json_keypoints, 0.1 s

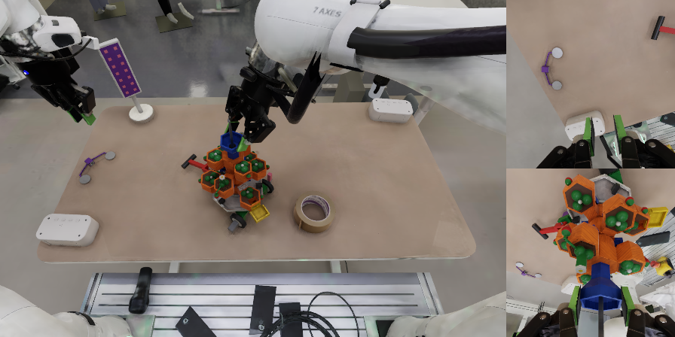R 377 47 269, -25 42 -87, -85 -53 -1, 51. L 435 403 283, 0 0 -100, -27 -96 0, 28. Camera -10 -1 721, 56 2 -83, 0 -100 -2
{"right": {"points": [406.8, -3.4, 373.2, 406.5, 65.6, 268.9, 346.6, 28.0, 268.2]}, "left": {"points": [435.3, 403.8, 403.0, 428.4, 380.2, 283.1, 441.3, 426.6, 282.9]}}

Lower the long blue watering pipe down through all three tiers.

{"right": {"points": [407.0, -3.3, 373.2, 413.4, 69.9, 268.9, 339.7, 23.7, 268.2]}, "left": {"points": [435.3, 403.7, 403.1, 428.5, 380.0, 283.2, 441.4, 426.5, 283.0]}}
